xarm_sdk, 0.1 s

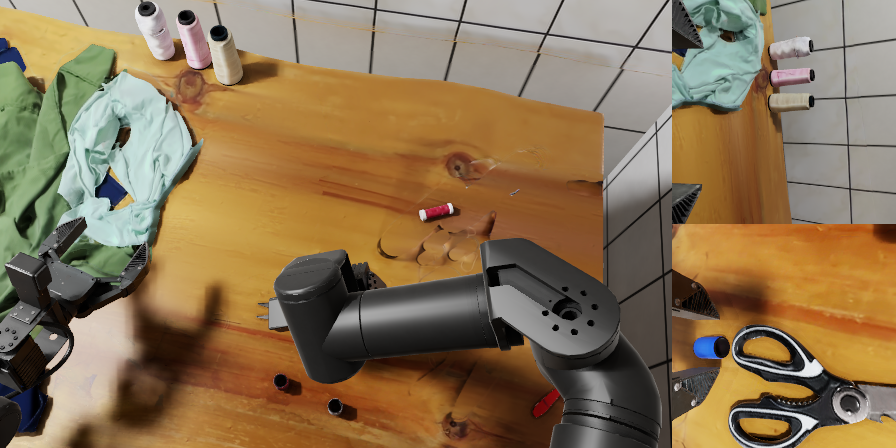R 397 -104 31, 7 -34 -94, 99 17 1, 47. L 480 336 124, 94 -24 -26, -25 -97 -3, 108. Camera 150 -49 949, 41 5 -91, 12 -99 0
right.set_servo_cartesian([396.7, -103.7, 31.1, 179.6, 20.4, 99.7])
right.set_gripper_position(366)
left.set_servo_cartesian([480.3, 336.1, 124.2, -173.1, -74.7, -21.3])
left.set_gripper_position(850)

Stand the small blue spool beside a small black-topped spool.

right.set_servo_cartesian([396.3, -108.9, 20.5, 179.9, 20.3, 99.6])
right.set_gripper_position(363)
left.set_servo_cartesian([480.2, 336.2, 124.0, -173.2, -74.7, -21.3])
